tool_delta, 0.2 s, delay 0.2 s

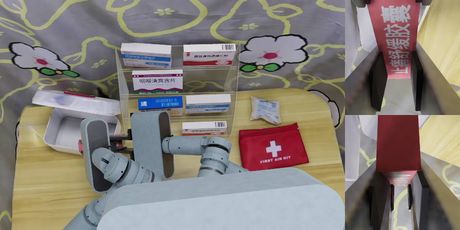R -157 833 219, -83 54 16, 9 42 -90, 20. L -224 838 214, -41 85 34, 9 41 -91, 20. Camera 1020, 0 94 34, 100 0 0

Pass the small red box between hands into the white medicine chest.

R498499499500500500519 L500500500500500500497
